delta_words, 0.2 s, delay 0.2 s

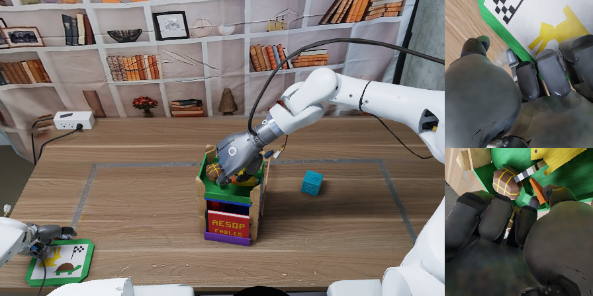R 22 740 665, -3 94 35, 100 1 5, 12, tips -55 -154 228, -55 -174 228, -28 -136 138, -7 -141 132, 7 -152 120. L -460 937 626, 68 70 22, -73 67 13, 31, tips -65 147 221, -65 187 220, -32 148 126, -15 158 120, 5 162 111. Camera 963, -1 68 73, 100 1 0

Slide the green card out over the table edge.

R right 1 down 13 near 2 tipaway 0 close 5t500500500i500500500m500500500 L right 1 down 1 near 12 tipaway 0 open 2t500500500i500500500m500500500r500500500
